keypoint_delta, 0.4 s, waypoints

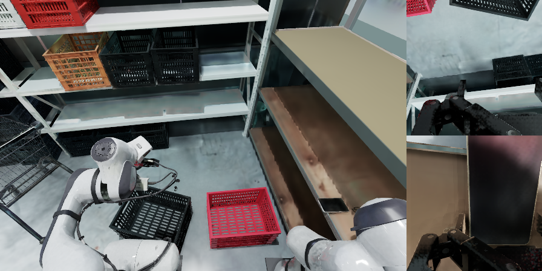R 699 969 189, -12 99 -4, -24 1 97, 88. L -267 696 480, 1 89 46, -100 -1 4, 87. Camera 1607, -1 73 68, 100 1 0

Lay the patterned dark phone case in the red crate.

R500500499492502537509500469 L500500500496500500505500500
